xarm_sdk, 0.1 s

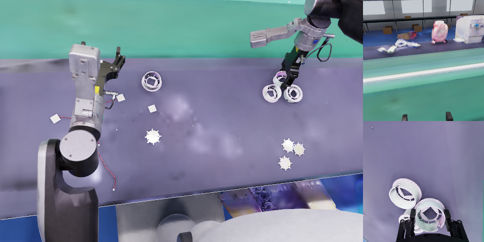R 445 -305 31, -29 -10 -95, 93 -25 -26, 50. L 465 234 147, 95 -14 -27, -15 -99 -2, 69. Camera 158 191 707, 23 -22 -95, -10 -98 20
right.set_servo_cartesian([445.5, -304.6, 31.0, -164.9, 9.8, 77.4])
right.set_gripper_position(608)
left.set_servo_cartesian([465.3, 234.3, 146.8, -175.6, -74.3, -12.7])
left.set_gripper_position(850)

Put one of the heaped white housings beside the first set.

right.set_servo_cartesian([444.7, -304.0, 38.7, -165.5, 9.3, 77.4])
right.set_gripper_position(442)
